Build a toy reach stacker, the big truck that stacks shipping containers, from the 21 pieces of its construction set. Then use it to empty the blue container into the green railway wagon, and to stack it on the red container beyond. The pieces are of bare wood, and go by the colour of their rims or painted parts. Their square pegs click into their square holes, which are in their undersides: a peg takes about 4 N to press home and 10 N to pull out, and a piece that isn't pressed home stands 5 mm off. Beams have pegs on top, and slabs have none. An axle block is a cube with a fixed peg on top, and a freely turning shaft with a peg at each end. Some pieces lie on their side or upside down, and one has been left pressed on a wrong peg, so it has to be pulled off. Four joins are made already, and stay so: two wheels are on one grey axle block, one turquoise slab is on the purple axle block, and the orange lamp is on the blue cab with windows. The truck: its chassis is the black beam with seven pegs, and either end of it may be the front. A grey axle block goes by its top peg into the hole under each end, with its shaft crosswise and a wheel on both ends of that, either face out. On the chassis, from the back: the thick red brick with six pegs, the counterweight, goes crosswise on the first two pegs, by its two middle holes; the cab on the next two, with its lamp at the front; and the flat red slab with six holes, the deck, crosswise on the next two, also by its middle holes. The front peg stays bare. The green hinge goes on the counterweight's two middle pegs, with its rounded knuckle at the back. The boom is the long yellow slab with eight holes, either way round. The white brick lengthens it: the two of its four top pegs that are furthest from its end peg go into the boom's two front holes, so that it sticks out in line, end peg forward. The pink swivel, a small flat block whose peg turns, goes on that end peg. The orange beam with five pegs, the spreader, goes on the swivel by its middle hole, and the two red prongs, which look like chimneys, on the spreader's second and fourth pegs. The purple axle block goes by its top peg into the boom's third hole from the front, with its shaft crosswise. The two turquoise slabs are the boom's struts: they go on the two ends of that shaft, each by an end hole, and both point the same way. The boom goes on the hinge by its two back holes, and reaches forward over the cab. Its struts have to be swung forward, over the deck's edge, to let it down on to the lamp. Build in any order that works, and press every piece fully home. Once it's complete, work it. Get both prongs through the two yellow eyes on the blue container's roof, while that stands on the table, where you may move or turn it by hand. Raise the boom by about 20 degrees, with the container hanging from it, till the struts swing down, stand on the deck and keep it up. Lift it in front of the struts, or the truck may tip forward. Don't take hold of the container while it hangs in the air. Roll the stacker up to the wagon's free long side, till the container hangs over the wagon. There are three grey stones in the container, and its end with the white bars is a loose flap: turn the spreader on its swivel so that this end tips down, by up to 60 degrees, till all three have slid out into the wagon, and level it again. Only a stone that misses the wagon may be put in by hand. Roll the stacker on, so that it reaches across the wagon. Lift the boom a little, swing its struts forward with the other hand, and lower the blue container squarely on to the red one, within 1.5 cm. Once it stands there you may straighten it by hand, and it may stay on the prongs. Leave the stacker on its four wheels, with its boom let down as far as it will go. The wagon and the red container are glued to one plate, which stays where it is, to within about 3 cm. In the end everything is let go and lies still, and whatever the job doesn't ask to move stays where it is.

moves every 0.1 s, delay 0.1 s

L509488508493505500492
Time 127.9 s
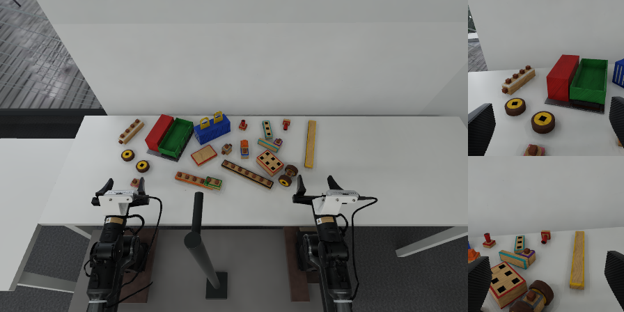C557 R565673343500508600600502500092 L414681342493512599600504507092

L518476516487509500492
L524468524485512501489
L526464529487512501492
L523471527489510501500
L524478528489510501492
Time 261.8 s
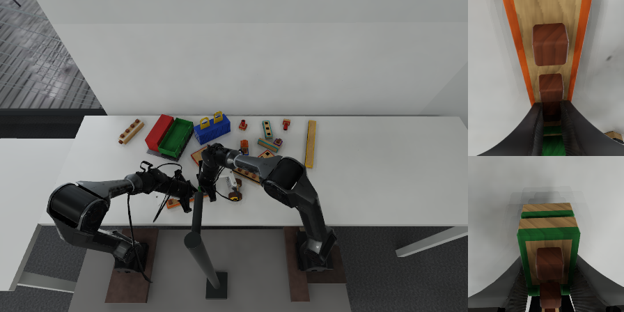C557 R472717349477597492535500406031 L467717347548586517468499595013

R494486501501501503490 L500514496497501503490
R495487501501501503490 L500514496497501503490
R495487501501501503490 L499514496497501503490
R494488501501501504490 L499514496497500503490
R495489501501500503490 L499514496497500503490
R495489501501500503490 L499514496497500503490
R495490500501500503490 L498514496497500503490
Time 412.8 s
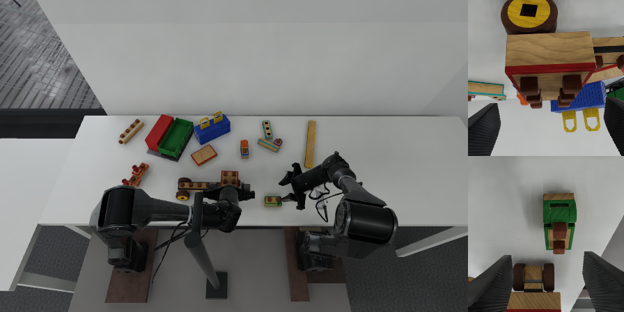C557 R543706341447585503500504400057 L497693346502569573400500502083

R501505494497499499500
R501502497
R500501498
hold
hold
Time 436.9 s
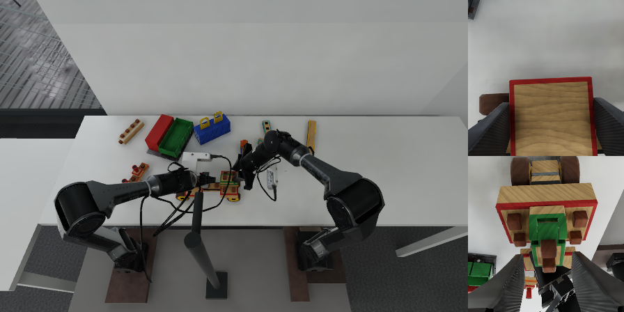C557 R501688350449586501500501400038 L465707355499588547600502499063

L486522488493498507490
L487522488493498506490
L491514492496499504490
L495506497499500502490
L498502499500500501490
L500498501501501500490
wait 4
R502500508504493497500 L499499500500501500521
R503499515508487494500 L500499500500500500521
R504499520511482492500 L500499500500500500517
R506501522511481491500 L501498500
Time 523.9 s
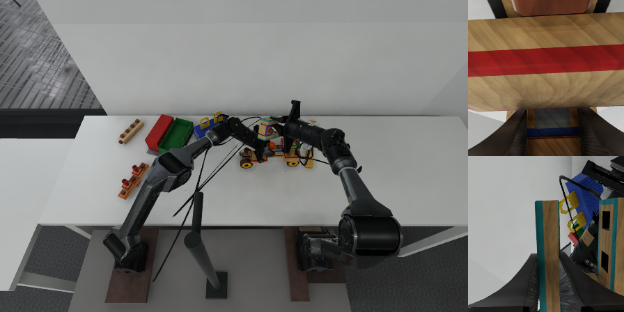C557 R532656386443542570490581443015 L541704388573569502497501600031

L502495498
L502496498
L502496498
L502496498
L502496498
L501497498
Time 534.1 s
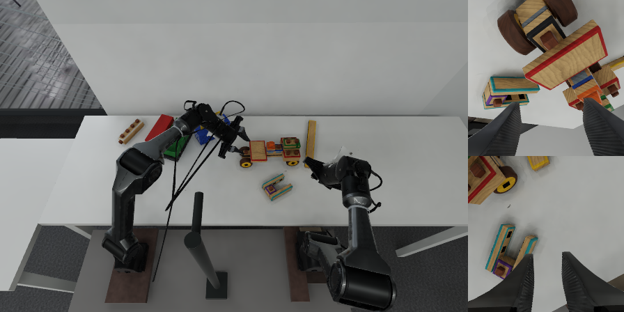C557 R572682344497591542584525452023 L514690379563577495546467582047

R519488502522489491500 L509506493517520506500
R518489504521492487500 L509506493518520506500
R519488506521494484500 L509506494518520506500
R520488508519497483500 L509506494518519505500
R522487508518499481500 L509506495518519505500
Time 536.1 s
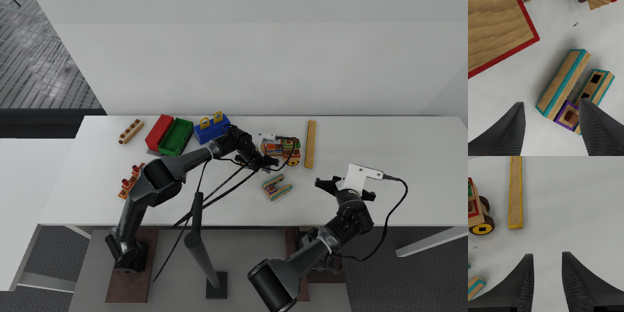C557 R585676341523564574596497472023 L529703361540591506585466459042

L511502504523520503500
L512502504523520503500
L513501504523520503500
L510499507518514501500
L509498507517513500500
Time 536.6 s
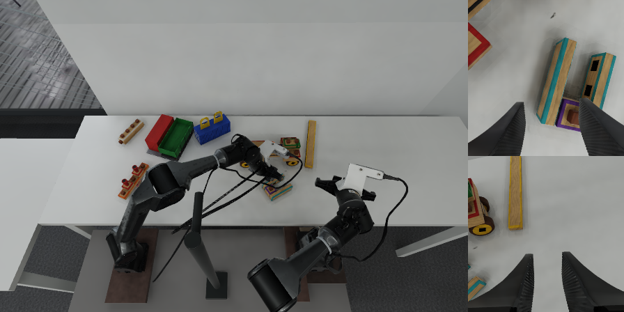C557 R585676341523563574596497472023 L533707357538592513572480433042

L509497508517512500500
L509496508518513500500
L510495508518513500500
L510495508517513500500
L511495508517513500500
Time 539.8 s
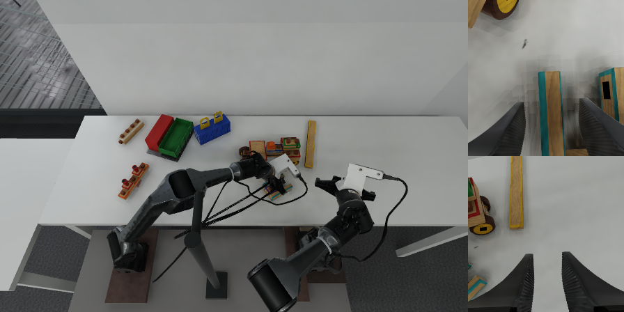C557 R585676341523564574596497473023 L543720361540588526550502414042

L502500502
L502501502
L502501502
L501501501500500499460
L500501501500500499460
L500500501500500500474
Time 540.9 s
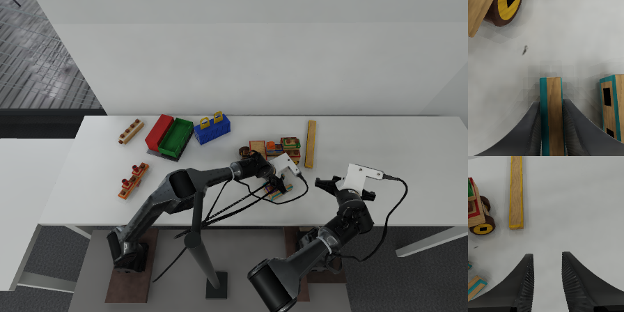C557 R585676341523564574596497473023 L544720362541588525550501414015

L495488498500502501490
L491476496500504501490
L477478491500511501490
L467482486500516500490
L475489489501513499490
L475494490501514498490
L472495487501516498490
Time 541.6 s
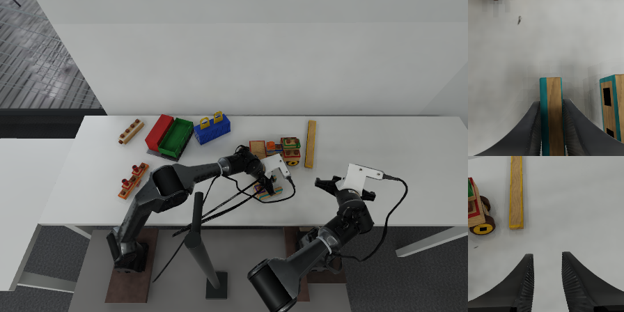C557 R585676341523564574596497473023 L533716358542589518535502406016

L479495489500514498490
L476495488500515498490
L471497487500516498490
L477499488500513499490
L475500486499514499490
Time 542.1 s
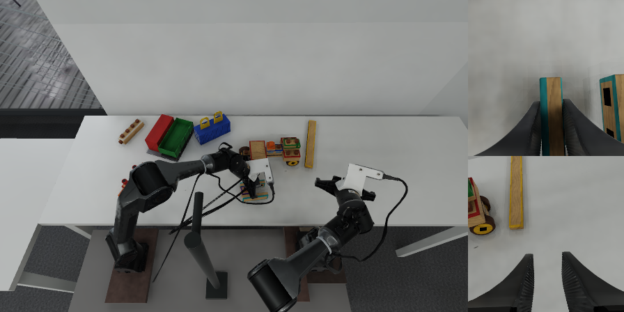C557 R585676341523564574596497473023 L520714354546588508511504401016

L471501483498515499490
L476501485498513500490
L476503484497513500490
L476505482495513501490
L475506479494513501490
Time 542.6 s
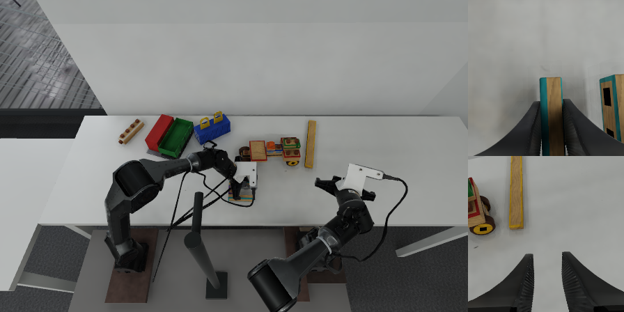C557 R585676341523564574596497473023 L510713352548587503493507400016

L482506481494510501490
L489511483493506501490
L494515484493504501490
L496517485493502501490
L497517487493501501490
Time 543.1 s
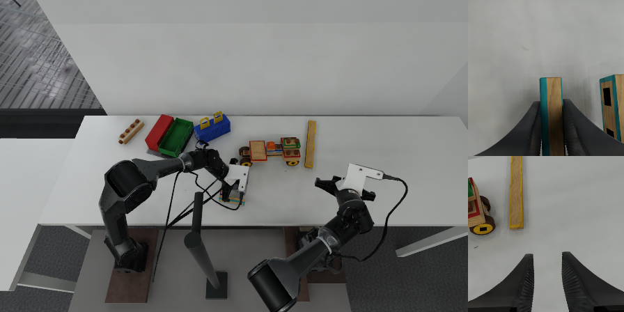C557 R585676341523564574596497473023 L505714349548588498483508402016

L497517489493500501490
L497518489493500501490
L498520489492500502490
L498520489492500502490
L499517490492499502490
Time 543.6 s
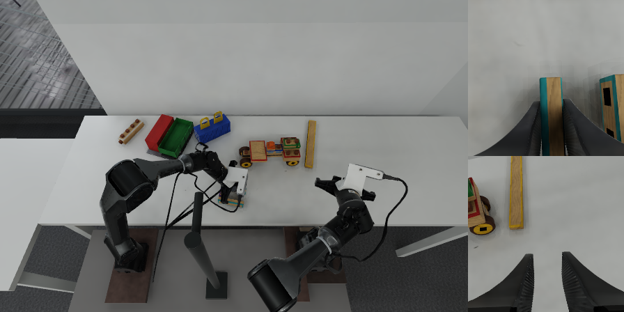C557 R585676341523564574596497473023 L505717349548588498481508402016

L499514490493499501490
L498512489493499501490
L498512489493499501490
L498511489492500502490
L499510489492500502490
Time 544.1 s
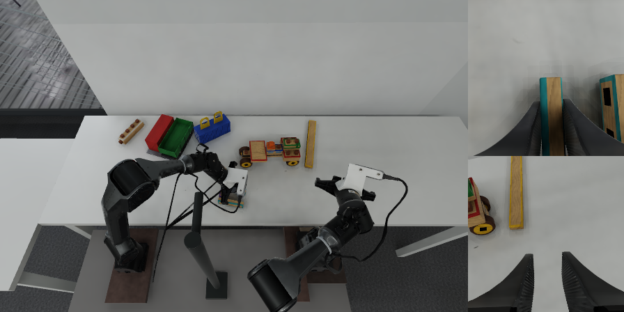C557 R585676341523564574596497473023 L505719349548588498482508402016

L499508490493500501490
L500505492495500501490
L500504493496500501490
L499503494
L499503495
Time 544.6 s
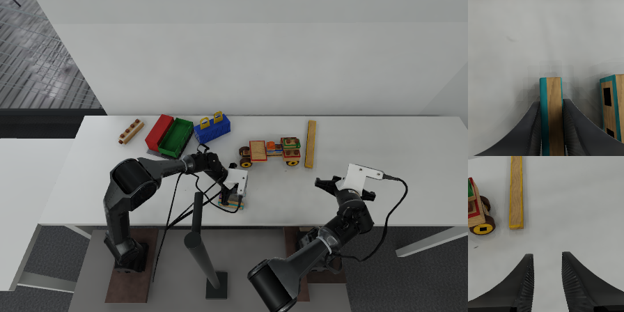C557 R585676341523564574596497473023 L505720348548588495483504401016

L499503496
L499502497
L499502497
L499502497
L500502498
L500502498
L500501498
L500502498
L500501498
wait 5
L499500500
L499498500
L499498500500501500521
L499499500500501500521
L500498501501501500516
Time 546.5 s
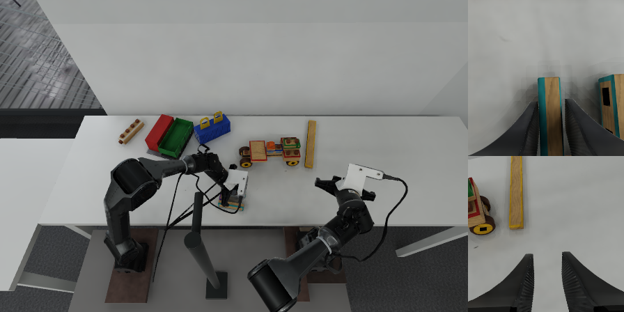C557 R585676341523564574596497473023 L504721345547588491482500402034

L501494506503499499500
L501492509504499498500
L502492508503499498500
L502493508503499498500
L497486508503499498500
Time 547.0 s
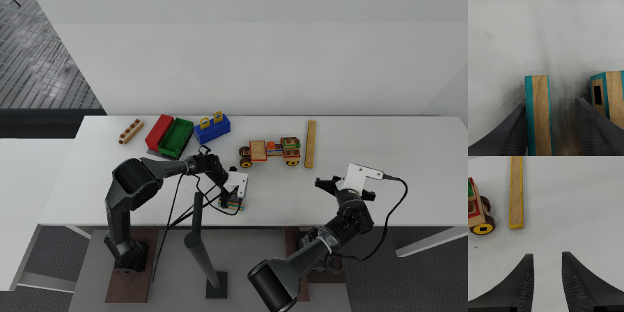C557 R585676341523564574596497473023 L504722345546588491482499402036

L493481508503499498500
L487473506
L481468503
L479475507495493500500
L479484512492486500500
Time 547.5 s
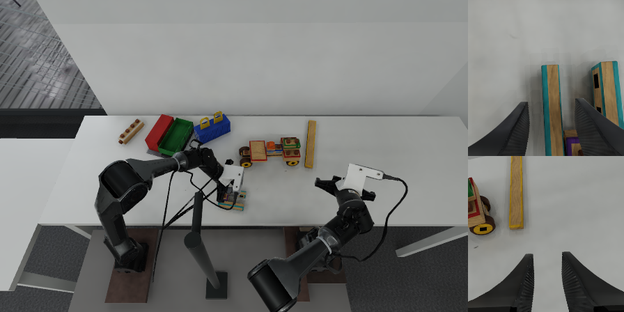C557 R585676341523564574596497473023 L500711348548587495484503401036

L480491517489480499500
L481493518489478498500
L482493517488477498500
L482492517488477497500
L483493516487477497500
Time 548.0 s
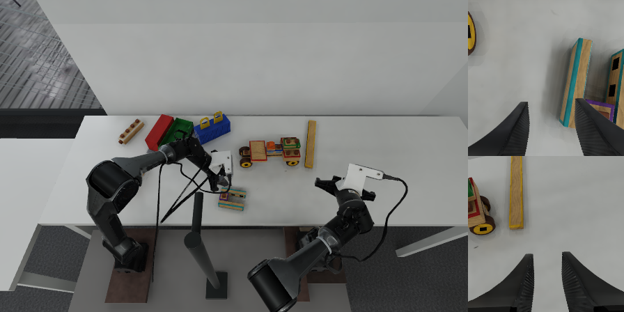C557 R585676341523564574596497473023 L491707357550586499514491401036

L483492516487477497500
L483492516487477497500
L484491517488477497500
L485490518488477496500
L485489519488477496500
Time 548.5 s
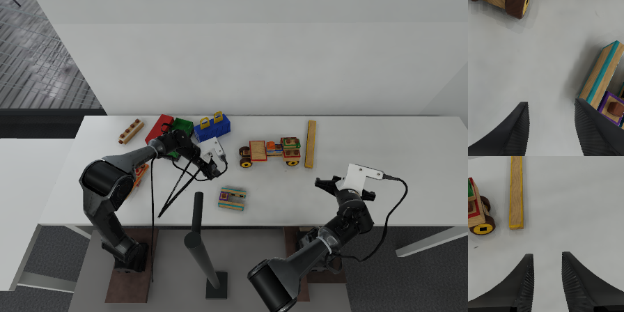C557 R585676341523564574596497473023 L483704364552586503544477413036

L485489519488477496500
L485489519489477496500
L485490519489477496500
L484490520489477496500
L484490520489477496500
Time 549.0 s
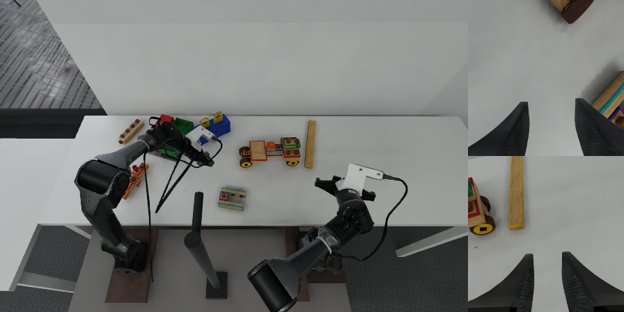C557 R585676341523564574596497473023 L475701372552585509568465435036

L484490520488477496500
L484491520488477496500
L483493520488477497500
L483495520488477497500
L482497520488477497500
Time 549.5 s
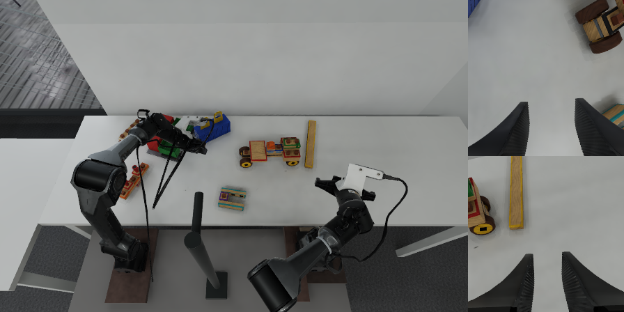C557 R585676341523564574596497473023 L469696380552584515583455466036

L482496520488477497500
L482496521488477497500
L482496520488477497500
L482497520488477496500
L480498519488477496500
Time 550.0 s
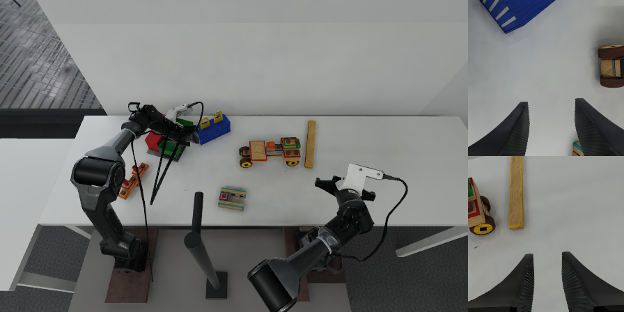C557 R585676341523564574596497473023 L461693388549585519587450500036

L479498518489477496500
L478499517489478496500
L478500516490477495500
L477501515490477494500
L476502514490477494500
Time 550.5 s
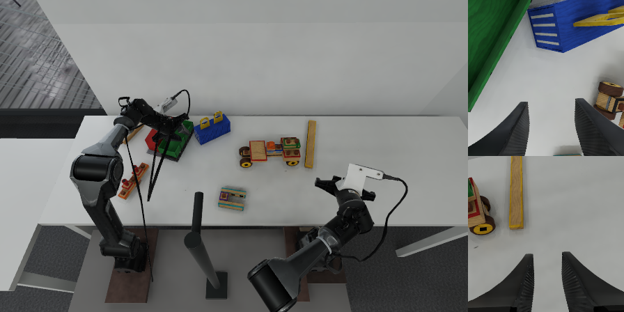C557 R585676341523564574596497473023 L452691394547586522579449535036

L474503513491477493505
L474503511491477493505
L473505509492477492500
L473507508492477491500
L473509508492477490505
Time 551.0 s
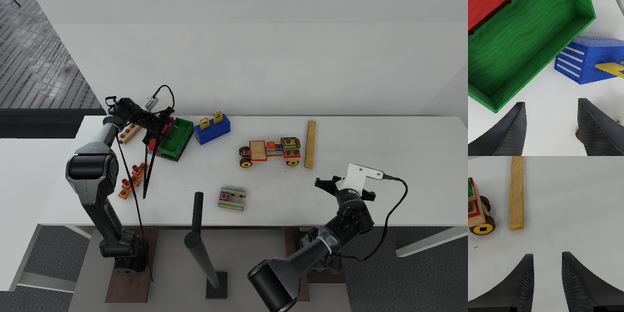C557 R585676341523564574596497473023 L441692398545585526560449562040

L472508509492476490505
L471509509493475491500
L471510508493475491500
L470510508493475491500
L470509508492476490500
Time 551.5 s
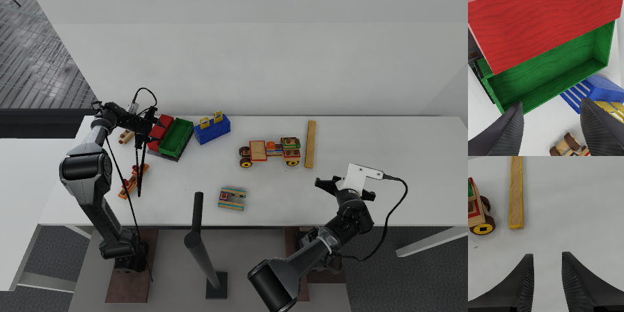C557 R585676341523564574596497473023 L429694400545584532531452582045

L470509508492476490507
L471510508492476490507
L471509508493475490505
L470510508493475490500
L470510507493475490500
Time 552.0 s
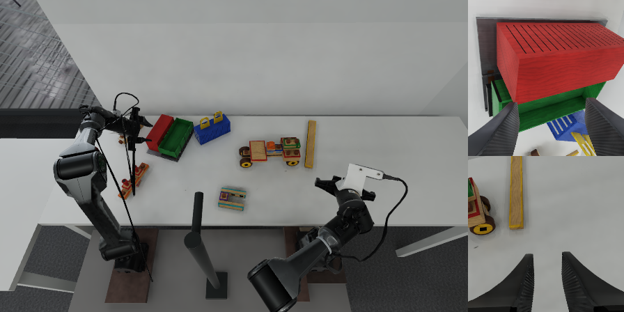C557 R585676341523564574596497473023 L417696402542583537499459591053

L470510507492476491500
L470510507492476491500
L470509507493476491500
L468508508493475491500
L467507508493475491500
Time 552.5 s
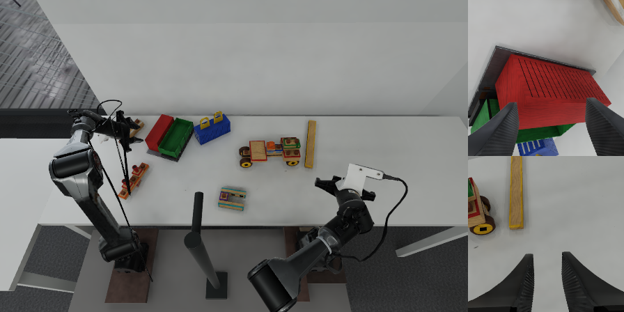C557 R585676341523564574596497473023 L405699404539583541465472589053

L467507508493476492500
L467507508493476492500
L467507507493476492500
L467507507493476492500
L469507507494477493500
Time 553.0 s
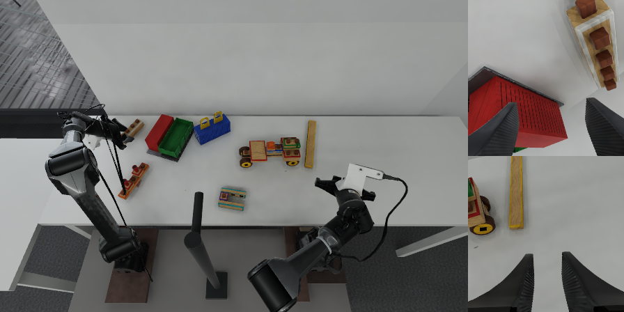C557 R585676341523564574596497473023 L392702407533584544436486576053

L473506506495480494500
L477505505496483495500
L484503504498489496500
L486502504498491497500
L488501504498492498500
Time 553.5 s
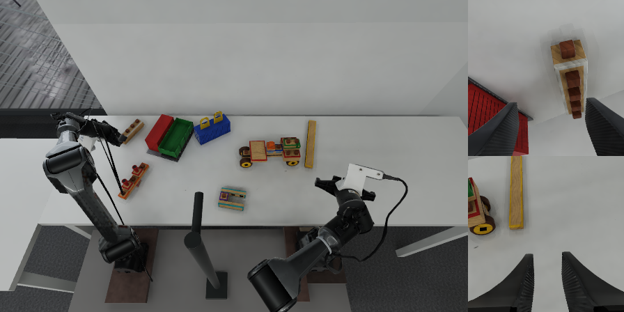C557 R585676341523564574596497473023 L384704408530584545422495562053

L488501504498491497500
L489501503498492497500
L489502502498492497500
L489502502498492497500
L491501502499493498500
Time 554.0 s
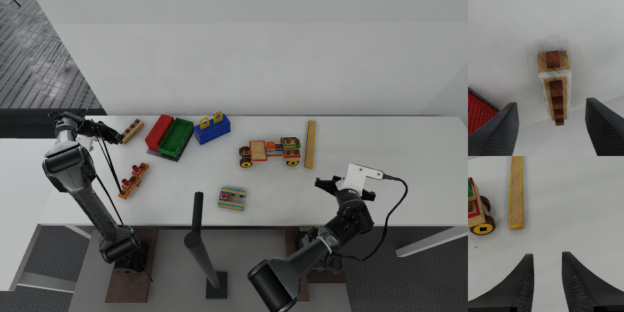C557 R585676341523564574596497473023 L379705409527585545416499554053

L494500502499495499500
L496499502
L498499501
L498499501
L499499501
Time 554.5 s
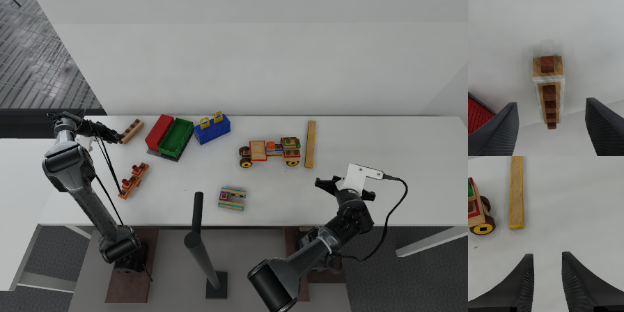C557 R585676341523564574596497473023 L378705409526585545414500551053

hold
L503513507
L506526513500499499500
L506524512
L508524514
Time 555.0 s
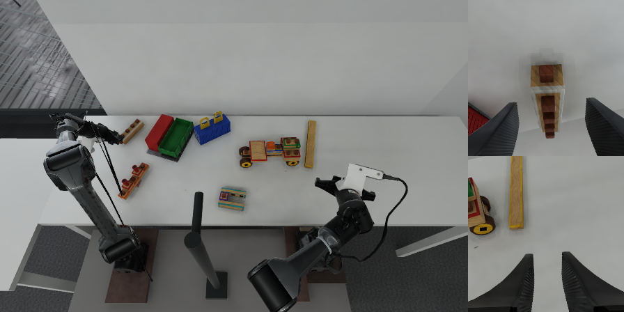C557 R585676341523564574596497473023 L378711411527586544413502549053

L509522516
L508518514
L506513511
L503504508
L501499506503500501500
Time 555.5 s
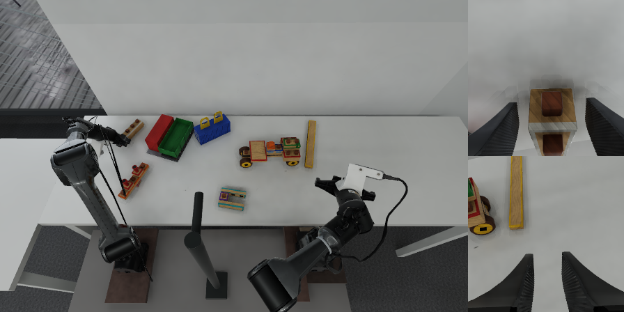C557 R585676341523564574596497473023 L381719414527586543413503549053

L501497505503500501500
L502496504
L502497503
L502498502
L502498501501501501460
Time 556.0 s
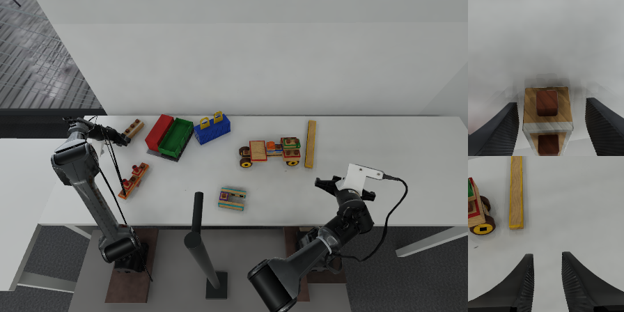C557 R585676341523564574596497473023 L381719416526585545413501549053

L502498500501501500460
L501498500500500500462
L501499500500500500470
L501499500500500500470
L501499500500500500470
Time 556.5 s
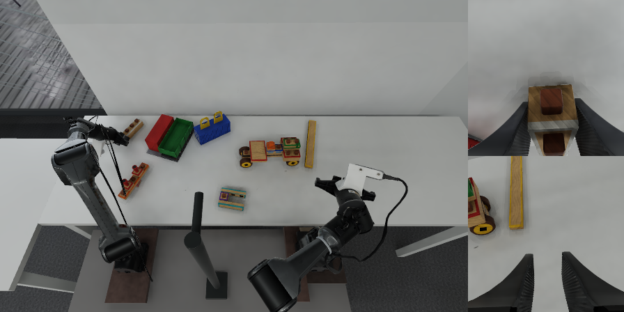C557 R585676341523564574596497473023 L381719416526585545413501549031

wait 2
R486498506500493497500 L500484499
R472496513501486494500 L500469499
R478495511501489495500 L500471500
R483492510503492493508 L500464500
R485491510503491491508 L501460499
R482488513505490491500 L501456498
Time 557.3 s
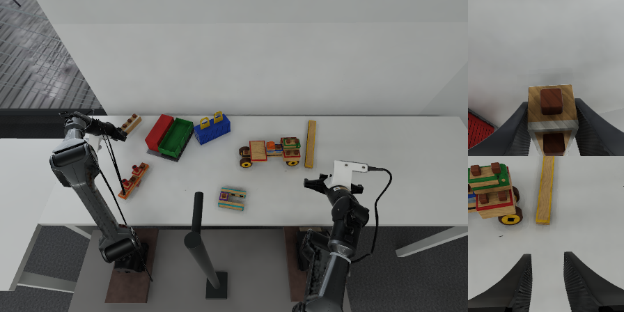C557 R573677345509566575600495492030 L381708416526585546413501549031

R482486515506489490505 L511458496502505502490
R481486518506488490505 L522463493503508503490
R481485519506488490500 L527469492503509503490
R480484519507487490505 L533478490503511503490
R479484520508486490505 L537485488503512504490
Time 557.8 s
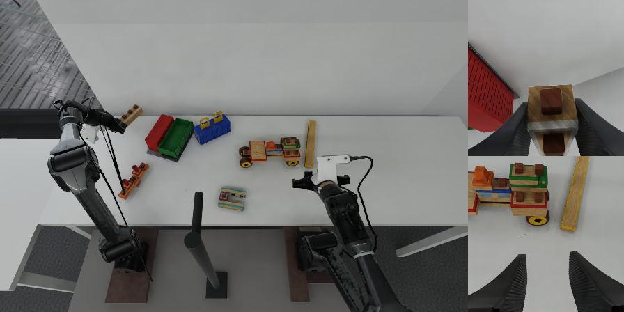C557 R563676349501566575599488509037 L390693414528584546417497556031

R479484520508485489500 L538489488504513504490
R477483520508484489505 L539490490505513504490
R476483520508484489505 L537490493506512504490
R476483520509483489500 L536491494506512504490
R475483520509483489505 L537491494506512504490
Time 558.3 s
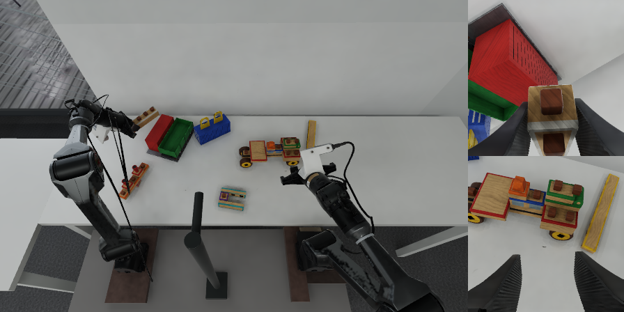C557 R552674354491565575594482528043 L408688407533584544430490571031

R474482520509482489505 L537491494506512504490
R474483519509482491500 L537492495506511504490
R473483518509482491505 L537493495506511504490
R472483518509482491505 L537493495506511504490
R472482517509482492500 L536493495506511504490
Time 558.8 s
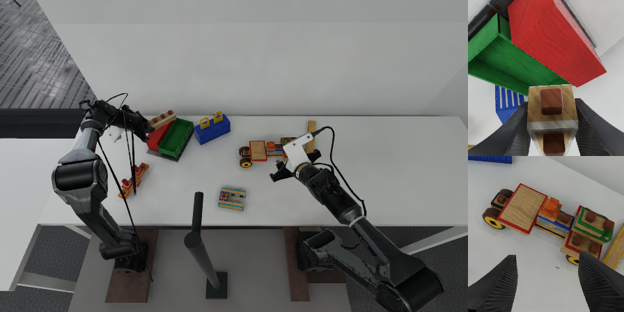C557 R540673360480566572584473547052 L425684402537582543445482582031

R472481517509482492500 L536493495506511505490
R472481517509482492500 L536494495506511505490
R472481517509483493500 L535495496506511505490
R472482517509483493500 L535495496506511505490
R472479517510483494500 L535495497506512505490
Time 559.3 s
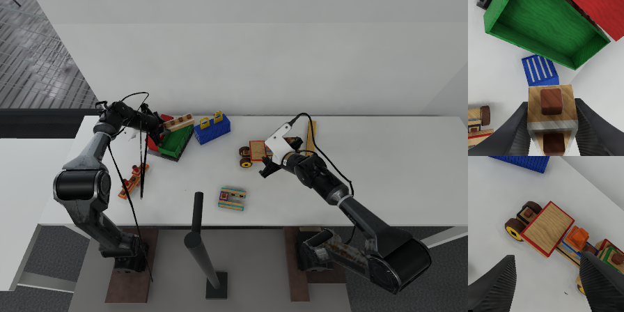C557 R528673366470569566569468565052 L443680396541581541462474589031

R473479517510483494500 L534495497506511505490
R473479516510483494500 L535495498507511506490
R473479516510483495500 L536494498507511506490
R474479515509483495500 L535493499507511505490
R474480514509483494500 L536492500507510505490
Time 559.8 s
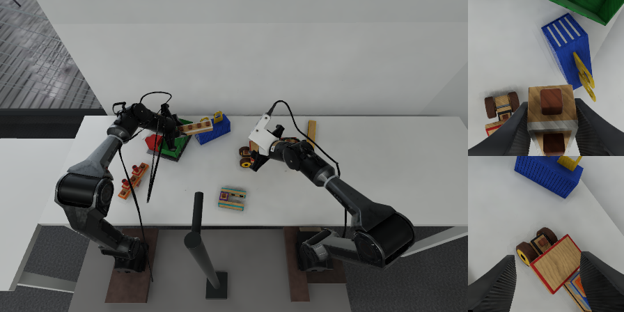C557 R516671372460570559550463578052 L460677390544582537482468593031

R474480513508483494500 L537490501508510504490
R475479512508484495500 L537489502508510504490
R475479511508484495500 L537489503509510504490
R477478510508485495500 L535490504508509504490
R481478508508487496500 L531493505507508504490
